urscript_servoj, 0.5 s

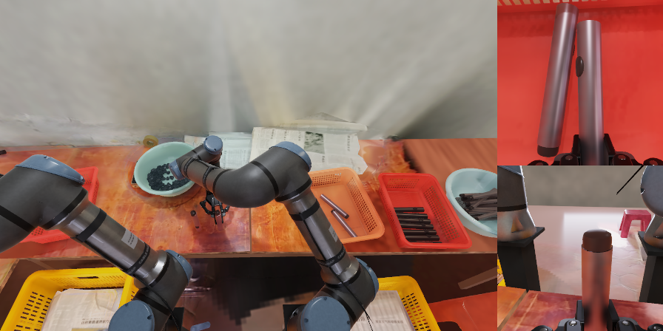R joints -49 -140 -70 -130 119 -170, 368 59 69, -94 -16 -30, -17 99 0, 23. L joints -26 -124 -87 -67 84 146, 418 751 29, 3 -18 -98, -99 -16 0, 23. Camera -92 -52 964, 64 -1 -77, -2 -100 0
servoj([-0.8631, -2.4468, -1.2169, -2.2716, 2.0792, -2.9720]) # right
rq_move(189) # right
servoj([-0.4452, -2.1707, -1.5249, -1.1660, 1.4682, 2.5396]) # left
rq_move(189) # left

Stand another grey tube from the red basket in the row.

servoj([-0.8634, -2.4366, -1.2314, -2.2503, 2.0759, -2.9625]) # right
rq_move(129) # right
servoj([-0.4451, -2.1446, -1.5104, -1.2020, 1.4679, 2.5398]) # left
rq_move(254) # left
